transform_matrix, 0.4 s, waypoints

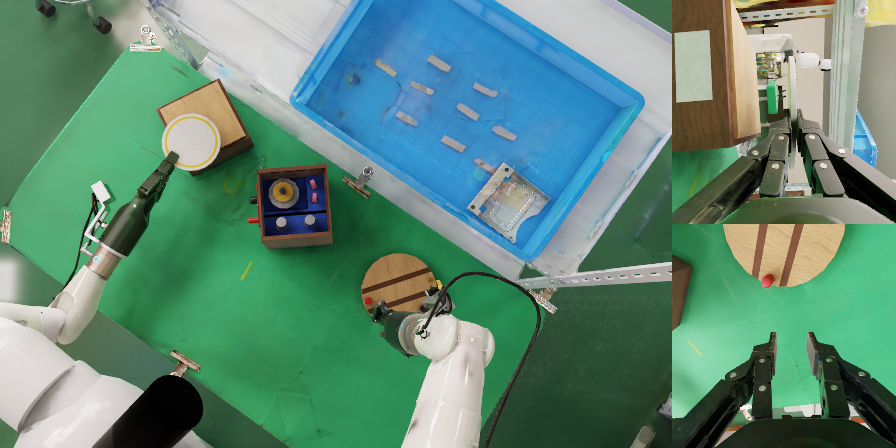R 394 -206 189, -6 20 -98, -33 -93 -17, 29. L 415 373 130, 100 9 2, -2 -7 100, 5. Camera 329 -141 1539, 13 10 -99, 60 -80 0
right matrix: 0.943 -0.328 -0.057 0.394 -0.311 -0.929 0.201 -0.206 -0.119 -0.172 -0.978 0.189; gripper: 0.029
left matrix: -0.096 -0.017 0.995 0.415 0.993 -0.072 0.094 0.373 0.070 0.997 0.024 0.130; gripper: 0.005

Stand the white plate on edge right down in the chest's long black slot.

right matrix: 0.943 -0.327 -0.057 0.393 -0.310 -0.929 0.200 -0.206 -0.118 -0.171 -0.978 0.189; gripper: 0.030
left matrix: 0.299 -0.086 0.950 0.425 0.913 -0.265 -0.311 0.327 0.278 0.960 -0.001 0.180; gripper: 0.000
